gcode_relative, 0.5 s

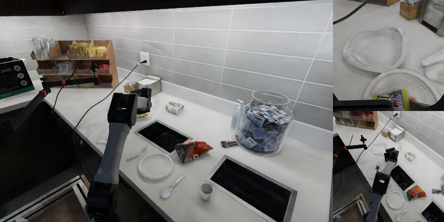R 454 459 26, 17 87 -46, 98 -21 -3, 67. Camera -54 -352 575, 60 63 -49, 72 -69 -2

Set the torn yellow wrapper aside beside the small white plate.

G91 G1 X-0.3 Y-0.7 Z-0.5 A0.0 B0.0 C0.0 S68.8
